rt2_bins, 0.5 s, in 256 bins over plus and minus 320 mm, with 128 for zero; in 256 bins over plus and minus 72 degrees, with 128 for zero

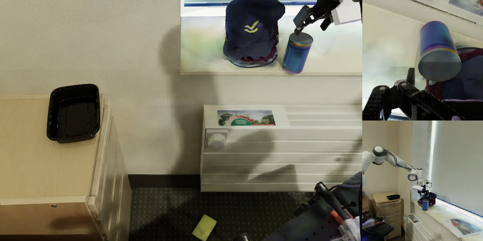R 547 -392 200, 30 -5 -95, 23 97 2, 88. Camera 48 376 741, 56 -35 -75, -53 -85 0

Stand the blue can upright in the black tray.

0 128 128 128 128 128 128 0
